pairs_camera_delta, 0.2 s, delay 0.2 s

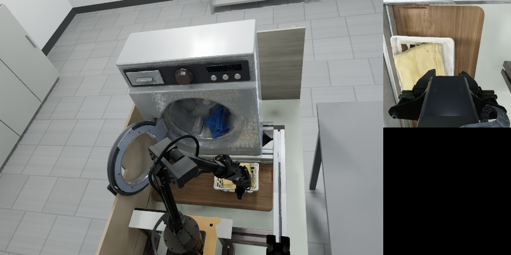R 159 185 907, 27 40 87, -9 92 -39, 33. Camera 927, -24 -60 -77

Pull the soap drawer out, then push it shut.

position x=-62 y=-63 z=-41 rotation rx=+13.7 ry=+0.8 rz=-4.6 grip=+1
